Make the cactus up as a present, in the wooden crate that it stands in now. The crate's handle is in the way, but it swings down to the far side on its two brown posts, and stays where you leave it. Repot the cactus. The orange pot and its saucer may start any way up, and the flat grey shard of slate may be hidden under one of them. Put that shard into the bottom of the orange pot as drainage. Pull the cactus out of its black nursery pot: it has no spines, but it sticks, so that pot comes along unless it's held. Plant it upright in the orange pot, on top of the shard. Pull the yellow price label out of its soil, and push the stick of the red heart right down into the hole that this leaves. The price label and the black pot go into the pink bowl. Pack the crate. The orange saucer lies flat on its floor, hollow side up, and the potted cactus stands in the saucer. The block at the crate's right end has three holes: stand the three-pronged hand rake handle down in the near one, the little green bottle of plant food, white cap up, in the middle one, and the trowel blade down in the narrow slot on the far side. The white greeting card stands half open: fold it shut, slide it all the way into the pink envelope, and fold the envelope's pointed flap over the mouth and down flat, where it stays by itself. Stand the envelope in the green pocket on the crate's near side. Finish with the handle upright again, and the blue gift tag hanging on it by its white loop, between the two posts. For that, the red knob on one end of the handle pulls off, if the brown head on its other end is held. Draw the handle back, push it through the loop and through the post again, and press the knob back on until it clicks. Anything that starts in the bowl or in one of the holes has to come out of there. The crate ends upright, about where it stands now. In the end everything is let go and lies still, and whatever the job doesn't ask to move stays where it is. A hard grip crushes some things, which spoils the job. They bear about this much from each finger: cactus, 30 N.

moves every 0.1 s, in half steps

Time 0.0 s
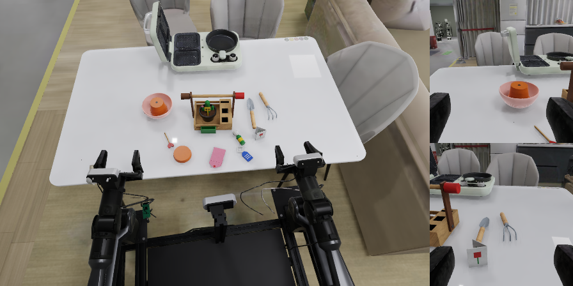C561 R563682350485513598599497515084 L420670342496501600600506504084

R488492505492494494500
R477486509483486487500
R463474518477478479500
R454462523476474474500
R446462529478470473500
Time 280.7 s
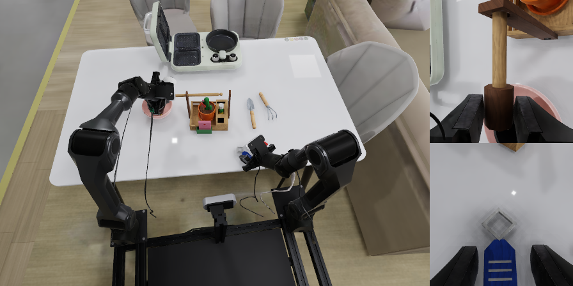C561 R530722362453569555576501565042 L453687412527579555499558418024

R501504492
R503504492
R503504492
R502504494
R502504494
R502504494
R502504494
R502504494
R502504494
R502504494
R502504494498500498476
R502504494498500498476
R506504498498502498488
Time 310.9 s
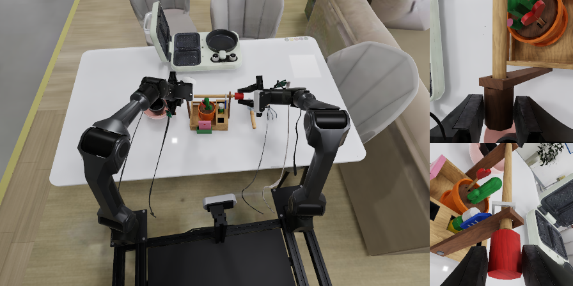C561 R521687410413536533493424565026 L467686411521580556497557418024

R476496500 L508500501
R474496500 L508500501
R476496496 L508500501
R474496496500502502490 L510500501
R474496496500504502490 L510500501
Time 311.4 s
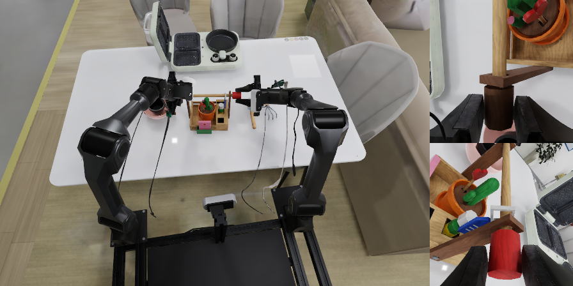C561 R519687411414536535495424565026 L466686411520581556499557418024

R474496494500510502490 L510500501
R477496490500514502490 L512500499
R483498491502510500490 L512500499
R487498491 L510500499
R485496491502488500490 L508500499
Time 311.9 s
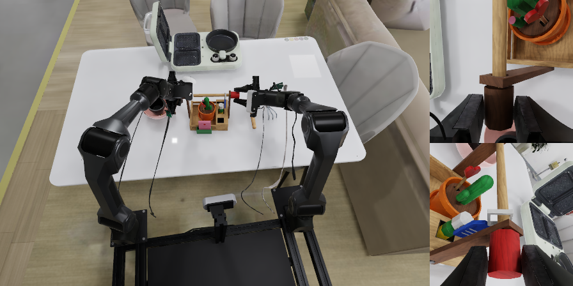C561 R517687412417536542500424565026 L466686411520580556499557418024

R485496491500476500490 L508500499
R485496489500468500490 L508500499
R485496487500464502490 L506500498
R485496485500474502490 L506500496
R485496485498484502490 L504500496
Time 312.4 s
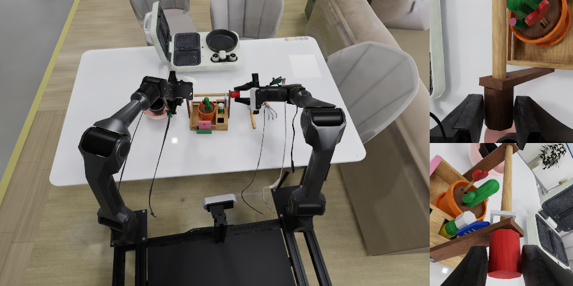C561 R517687412412537530491424564026 L467686411520580556499557418024

R483496483500498502490
R483496483500510504490
R483496485500508502490
R483496487
R483496487
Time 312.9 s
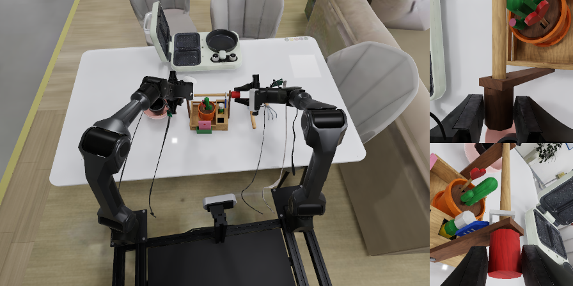C561 R518687412414536535494424565026 L467686411520580556498558418024

R483496487
R483496487
R483496487
R483496487
R483496487
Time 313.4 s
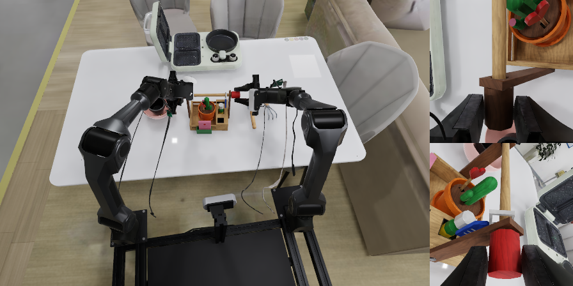C561 R518687412414537536495424565026 L467686411520580556498558418024

R485496489
R485496489500494502490
R485496489500494502490
R485496489502494502490
R485496489502494502490
R485496489500494502490
R485496489500494502490
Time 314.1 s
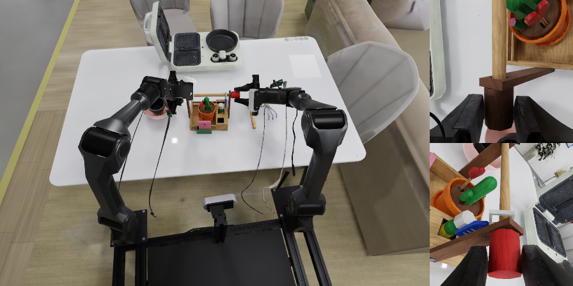C561 R518687412414537536495424565026 L467686411520580556498558418024

R485496489500494502490
R485496489500494502490
R485496489500494502490
R489496487500494502490
R493498486500494502490 L500502496
R495496486500494502490 L504500496
R499496486500494502490 L506500496
R503498488500494502490 L510500499
R507498488500494502490 L514500499
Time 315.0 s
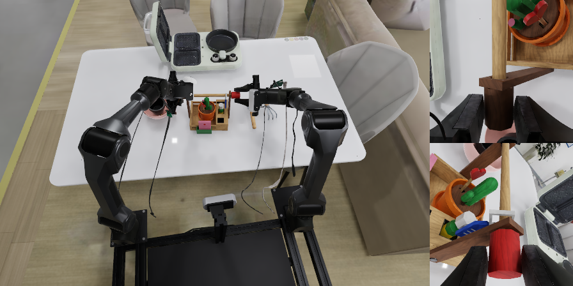C561 R518687412414537536495424565026 L467686411520580556498558418024

R511498489500494502490 L518500499
R515498491500494502490 L520500499
R515498491502494502490 L520502499
R514496493 L520502499
R510496495 L516502501
